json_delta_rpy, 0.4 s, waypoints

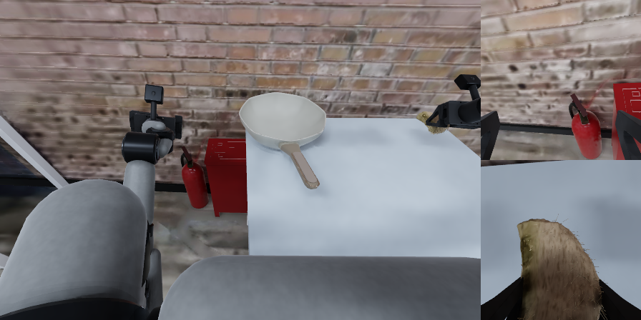R 586 -562 117, 62 -6 -78, -10 -100 0, 50. L 581 310 124, 92 19 -35, 12 -97 -21, 89. Base. Camera 63 60 478, 70 0 -72, 1 -100 0

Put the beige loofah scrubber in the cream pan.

{"right": {"position": {"x": 18.1, "y": 141.8, "z": 29.0}, "rotation": {"roll": -5.8, "pitch": 4.9, "yaw": 14.4}, "grip": 0.10}, "left": {"position": {"x": -0.1, "y": 0.1, "z": -0.1}, "rotation": {"roll": 0.0, "pitch": 0.1, "yaw": 0.0}}}
